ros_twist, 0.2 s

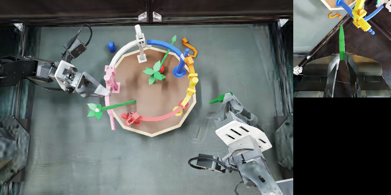R 107 -177 218, 86 10 -51, 30 71 63, 8. L 138 115 158, -31 -95 1, -2 0 -100, 9. Camera 2 5 718, 22 1 -98, -1 -100 -1

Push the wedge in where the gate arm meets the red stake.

right_twist: {linear: {x: -0.079, y: 0.123, z: 0.011}, angular: {x: -0.39, y: -0.31, z: 0.52}}
right_gripper: {position: 0.000}
left_twist: {linear: {x: -0.001, y: -0.005, z: 0.000}, angular: {x: 0.03, y: 0.00, z: 0.20}}
left_gripper: {position: 0.000}
